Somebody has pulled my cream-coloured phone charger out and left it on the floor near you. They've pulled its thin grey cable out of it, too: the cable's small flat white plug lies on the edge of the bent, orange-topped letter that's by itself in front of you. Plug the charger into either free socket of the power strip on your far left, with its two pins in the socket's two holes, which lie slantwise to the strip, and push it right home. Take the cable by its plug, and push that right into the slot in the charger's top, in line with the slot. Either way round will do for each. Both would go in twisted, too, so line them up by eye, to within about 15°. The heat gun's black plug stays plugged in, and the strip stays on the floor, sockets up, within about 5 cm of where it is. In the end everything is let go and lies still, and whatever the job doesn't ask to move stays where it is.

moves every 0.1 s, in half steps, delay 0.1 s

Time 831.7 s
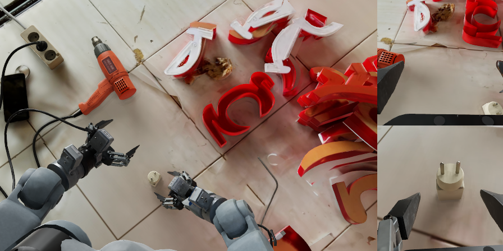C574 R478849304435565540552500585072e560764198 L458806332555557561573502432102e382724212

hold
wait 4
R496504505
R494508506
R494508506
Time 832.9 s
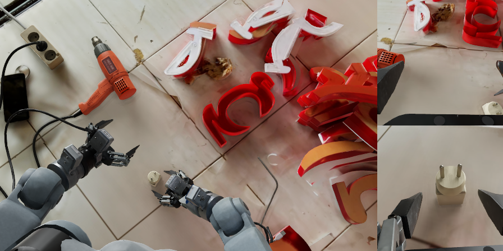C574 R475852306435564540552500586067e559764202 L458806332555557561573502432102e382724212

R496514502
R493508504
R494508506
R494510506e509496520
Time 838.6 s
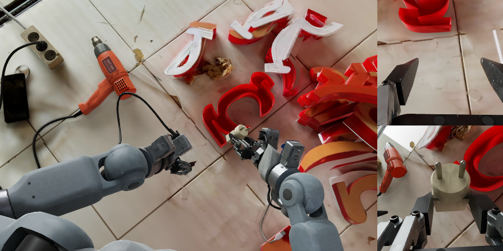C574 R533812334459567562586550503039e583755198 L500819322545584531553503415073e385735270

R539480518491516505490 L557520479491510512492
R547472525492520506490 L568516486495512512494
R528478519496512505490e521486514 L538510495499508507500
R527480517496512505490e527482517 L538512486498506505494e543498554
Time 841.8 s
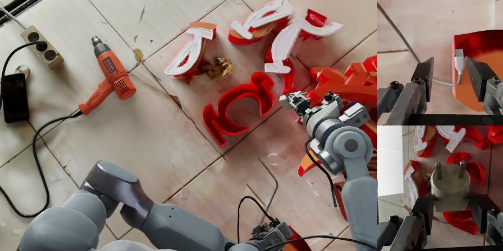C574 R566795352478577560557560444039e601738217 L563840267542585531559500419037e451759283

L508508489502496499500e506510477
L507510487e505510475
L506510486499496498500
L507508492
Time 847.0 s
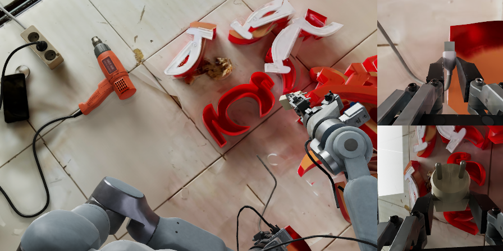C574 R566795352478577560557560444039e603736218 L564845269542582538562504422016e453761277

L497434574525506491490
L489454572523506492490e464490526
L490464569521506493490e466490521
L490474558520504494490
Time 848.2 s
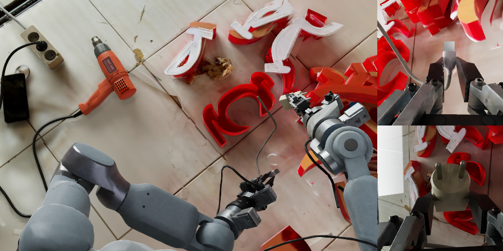C574 R566795352478577560557560444039e603736218 L558824310558549565557533425016e437753294

L485478569520504496490
L490474569520504496490
L490472569522504495490
L489476567522504495490
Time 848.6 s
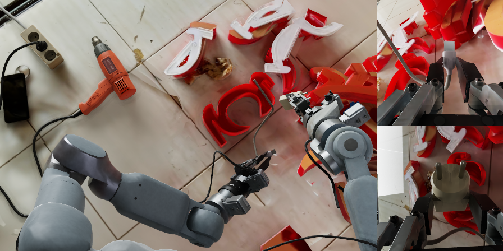C574 R566795352478577560557560444039e603736218 L555819324562536570556542429016e433749298

L489478567522504495490e485490510
L488476570521504493490e486490508
L485478569520502494490
L491474568522502495490
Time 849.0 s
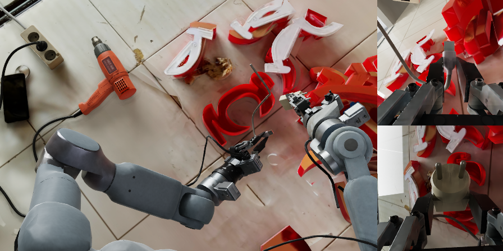C574 R566795352478577560557560444039e603736218 L552815337565522572556550434016e431747300

L499468562522502495490
L499474553519502497490
L498484535512502498490
L516468534516504496490
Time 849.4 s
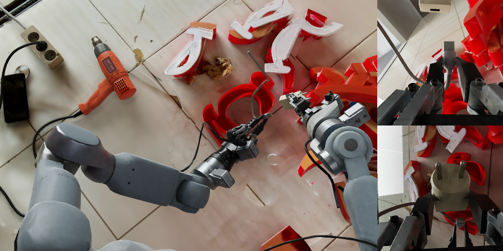C574 R566795352478577560557560444039e603736218 L552810346567511573557556439016e432745303

L534448538526504493490
L528460530517502493490e520506499
L510490510e503506494
hold
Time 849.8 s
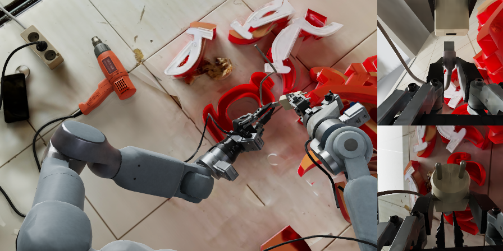C574 R566795352478577560557560444039e603736218 L556803351569501572557560444016e434745303

hold
L501498502
L502498504
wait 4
L504498498
L507500496
L510496497
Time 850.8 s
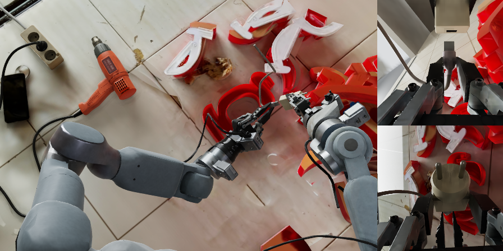C574 R566795352478577560557560444039e603736218 L557803351569501572557560444016e434746303

L509494500
L510492501
L512490501
L512490501
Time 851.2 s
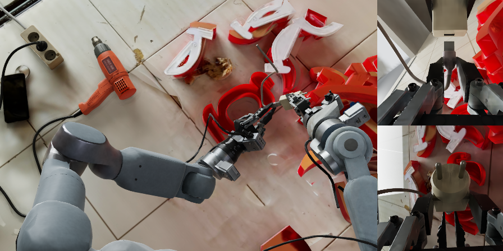C574 R566795352478577560557560444039e603736218 L558803351569501572557560444016e435746303

L510490501
L507492501
L504494500
L504496500
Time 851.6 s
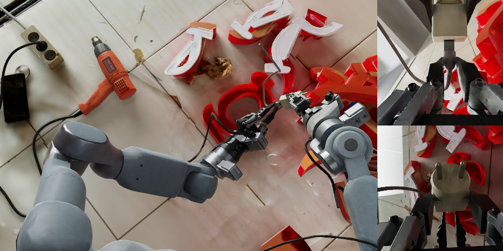C574 R567795352478577561557560444039e603736218 L559802351569501572557560444016e435746303

L504496500
L503496501
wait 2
R496504500 L507494501
R491508500 L512490501
R491508500 L512490501
R487510498 L511488499
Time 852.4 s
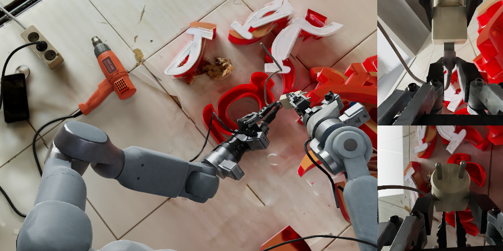C574 R566795353479576561557560444039e603736218 L560801351569501573557560445016e436746303

R486512496 L515488499
R485512497 L514486497
R482516496 L517482498
R477518494 L520478496
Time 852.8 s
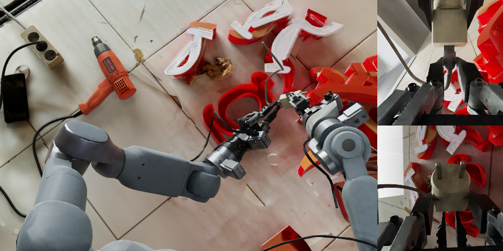C574 R567795353480576562557560444039e603736218 L560801352568503573557561445016e436745304

R477518492 L522478495
R475520491 L526474493
R470522491 L530470493
R469522489 L530468493502504495490
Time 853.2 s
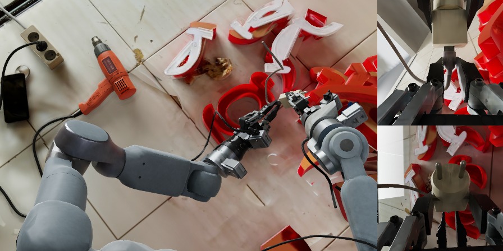C574 R566795354481576562557560444039e602737218 L560801353568503574557561445015e436745304

R471522488495496503490 L529468491502504495490
R474520489495496503490 L527472490502504495490
R474518489496496502490 L527470490502504495490
R474516489496496502490 L527470490503504494490
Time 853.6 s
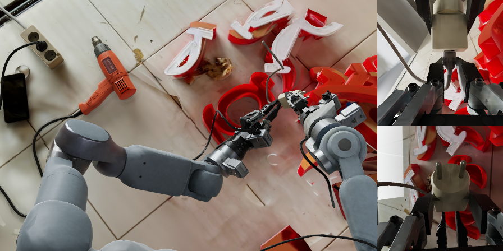C574 R566796354481576562557560444039e602737219 L561801353567504574556562445015e437745304

R473518487496496502490 L527470490502504492490
R473518487497496504490 L526470489502504492490
R473518487497494504490 L526470489501504493490
R473518487495496503490e501498502 L526472489502504495490
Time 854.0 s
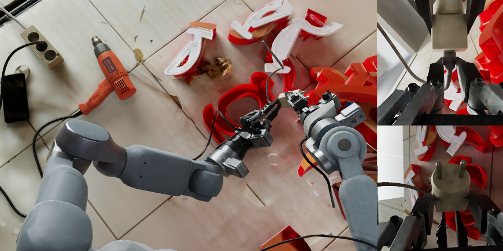C574 R566796354481576562557560444039e602737219 L561801353567504574557562445015e437745304

R475520486495496503490 L526472489502504495490
R473518487496494502490 L526470489502506492490
R473518487497494504490 L526470489502506492490
R473518487496496502490 L526472489501504493490
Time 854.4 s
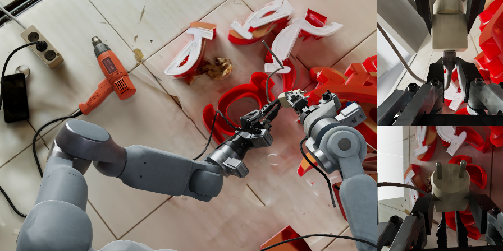C574 R566796354481576562557560444039e603736219 L561801353567504574557562445015e437745304

R475518486495496503490 L526472489502504495490
R473518487495496503490 L526472489503504494490
R473518487497494504490 L526470489502504492490
R473518487497494504490 L526472489501504493490
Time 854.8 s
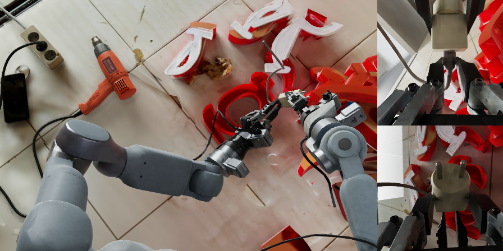C574 R566795354481576562557560444039e603736219 L561801353567504574557562446015e437745304

R474520485496496502490 L525472487502506495490
R474520485495496503490 L525472487502506495490
R472520486495496503490 L526472489503504494490
R473518487496496502490 L526472489502504492490
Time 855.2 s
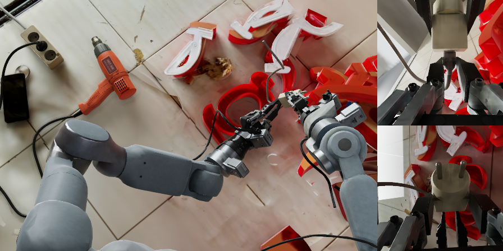C574 R566796354481576562557560444039e603736219 L561801353567504574556562445015e437745304

R473518487496496502490 L526472489502504492490
R473518487497496504490 L524472489502506495490
R472520486496494505490 L525472487502506495490
R472520486495494503490 L526472489502504495490
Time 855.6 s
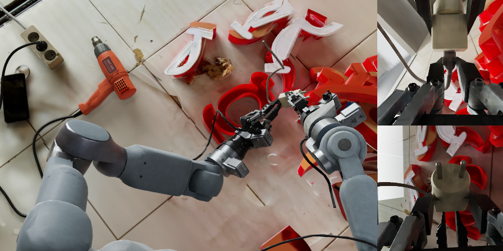C574 R566796354481576562557560444039e603736219 L561801353567504574556562445015e437745304

R473518487495496503490 L526472489502504492490
R473518487496496502490 L526470489502504492490
R473518487496496502490 L524470489503504494490
R473518487497496504490 L524472489502504495490
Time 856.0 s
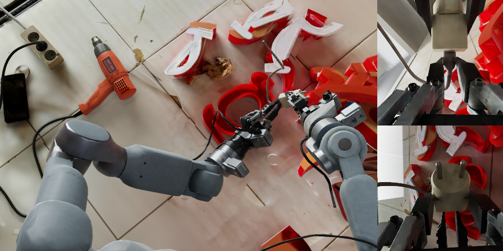C574 R566796354481576562557560444039e603736219 L561801353567504574557562445015e437745304

R473520487497496504490 L526472489502504495490
R472520486495496503490 L526472489501504493490
R473518487495496503490 L526472489502504492490
R473518487496494502490 L526470489502504492490
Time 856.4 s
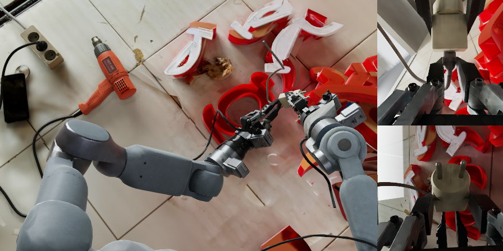C574 R566796354481576562557560444039e603736219 L561801353567504574557562445015e437745304

R473518487497494504490 L524470489502504495490
R473518487496496505490 L526472489502506495490
R472520486495496503490 L525472487501506493490
R473518487496496502490 L526470489502504492490
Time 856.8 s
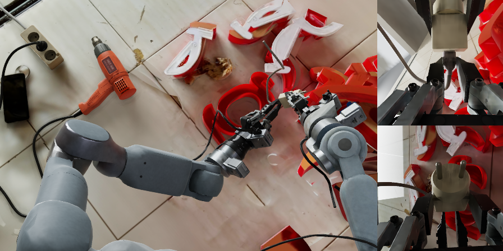C574 R566796354481576562557560444039e603736219 L561801353567504574556562445015e437745304

R473516487496496502490 L524470489502504492490
R473518487496496502490 L524470489502504492490
R473518487497494504490 L526472489503504494490
R473520487496494505490 L526472489503504494490
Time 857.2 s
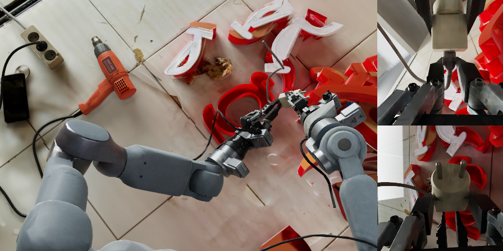C574 R566795354481576562557560444039e603736219 L561801353567504574557562446015e437745304

R474520485495496503490 L525474487502506495490
R472520486495496503490 L525472487501506493490
R473518487496496502490 L524470489501504493490
R473518487496496502490 L524472489503504494490
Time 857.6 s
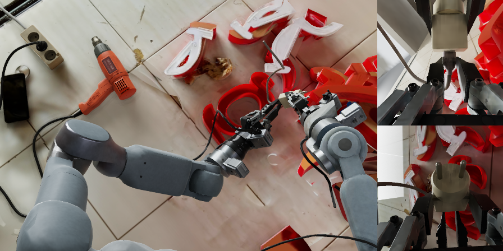C574 R566796354481576562557560444039e603736219 L561801353567504574557562445015e437745304

R473518487496496502490 L524472489503504494490
R473520487496496505490 L526472489503504494490
R473520487496496505490 L526472489502504495490
R472520486496496502490 L526472489501504493490
R472518486496494502490 L526472489501506493490
R473518487495494503490 L526472489501506493490
R473518487495496503490 L524472489503504494490
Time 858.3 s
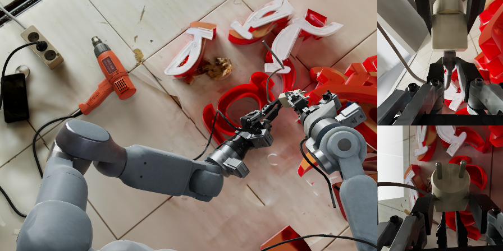C574 R566796354481576562557560444039e603736219 L561801353567504574556562445015e437745304

R471518488497496504490 L524470489503504494490
R471518488497496504490 L524470489503504494490
R473518487496496502490 L526472489501504493490
R473518487496496502490 L526472489501506493490
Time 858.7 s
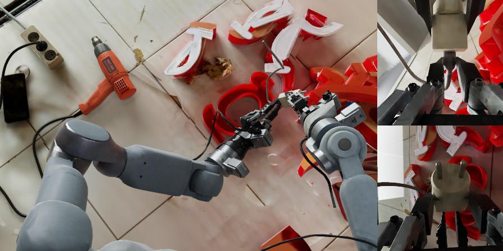C574 R566796354481576562557560444039e603736219 L561801353567504574557562445015e437745304

R473518487495496503490 L526472489502506492490
R473518487496494505490 L526472489503504494490
R473518487497494504490 L524472489503504494490
R472518486496496502490 L525472487502504495490
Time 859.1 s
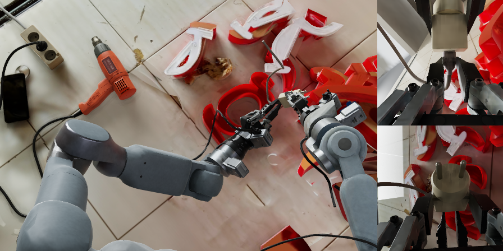C574 R566796354481576562557560444039e603736219 L561801353567504574557562445015e437745304

R474518485496496502490 L525472487502504495490
R473518487497496504490 L526472489501504493490
R473520487496496505490 L526472489501506493490
R473520487495496503490 L526472489501506493490
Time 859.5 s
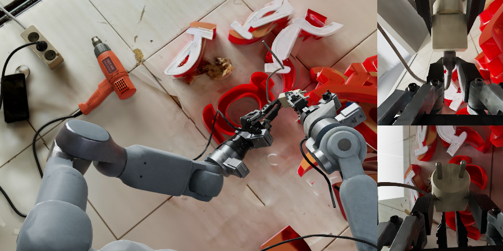C574 R566796354481576562557560444039e603736219 L561801353567504574556562445015e437745304

R473518487496496502490 L526470489502504492490
R471516488497494504490 L524470489502504492490
R473518487497494504490 L524470489503504494490
R472518486495496503490 L525472487503504494490
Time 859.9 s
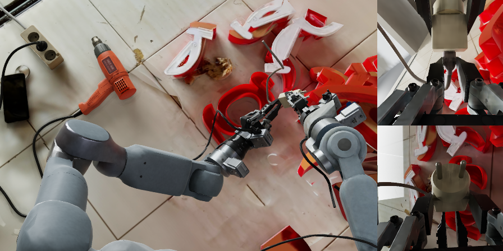C574 R566796354481576562557560444039e603736219 L561801353567504574557562445015e437745304

R474518485495496503490 L525472487502506495490
R473518487496496502490 L526472489501504493490
R473518487497496504490 L524470489502504492490
R473518487497496504490 L526470489503504494490
